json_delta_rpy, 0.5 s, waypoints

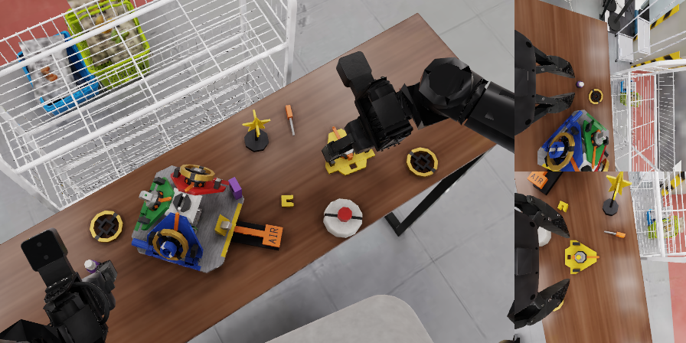R 420 -338 93, 17 -3 -98, -14 -99 1, 98. L 447 221 147, 49 -3 -87, -5 -100 1, 38. Camera 152 51 1089, 31 -18 -93, -51 -86 0

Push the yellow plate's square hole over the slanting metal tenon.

{"right": {"position": {"x": -0.1, "y": 0.0, "z": 0.0}}, "left": {"position": {"x": 6.5, "y": 3.2, "z": -6.9}, "rotation": {"roll": 0.2, "pitch": -0.2, "yaw": 0.4}, "grip": 0.39}}
